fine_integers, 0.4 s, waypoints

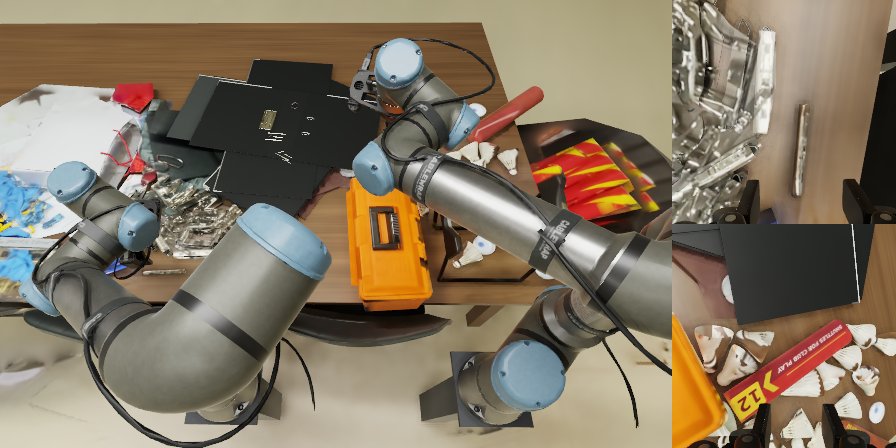R 546 -86 297, 45 -10 -89, 83 -31 46, 37. L 289 506 131, 2 -2 -100, -99 -14 -2, 57. Camera -108 41 993, 48 1 -88, 1 -100 -1
54601,-8583,29749,22425,15867,4481,3691,28941,50553,13072,-23639,20626,-461,5720

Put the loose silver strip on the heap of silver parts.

58347,-2416,26885,19674,18460,3583,2605,28403,51491,11100,-22737,21662,18,5590
